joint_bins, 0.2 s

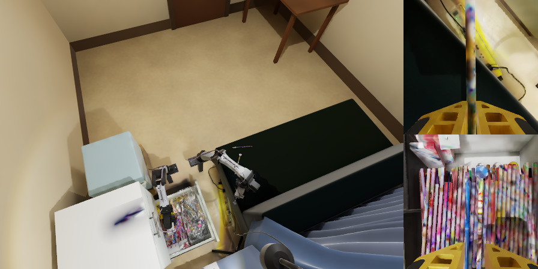R joints -11 114 66 -14 1 -8, 437 -248 196, 45 -10 -89, -8 -99 7, 16. L joints 27 127 130 -92 15 71, 398 321 364, 15 -21 -97, -70 -71 4, 5. Camera 609 -64 1914, -43 17 -89, 36 93 0

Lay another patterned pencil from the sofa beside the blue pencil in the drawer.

133 128 151 97 132 134 40 114 125 123 132 126 108 0
